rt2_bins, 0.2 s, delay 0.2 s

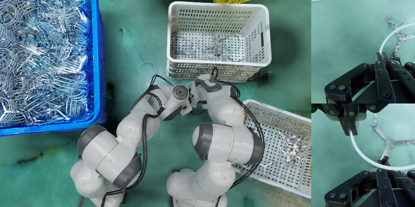R 478 -166 21, 6 64 -77, 100 -9 1, 6. L 435 -120 76, 8 0 -100, 98 -16 8, 5. Camera 162 -52 1317, 21 4 -98, 7 -100 -2

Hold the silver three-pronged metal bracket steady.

0 128 128 128 128 128 128 255 128 128 128 128 128 128 255
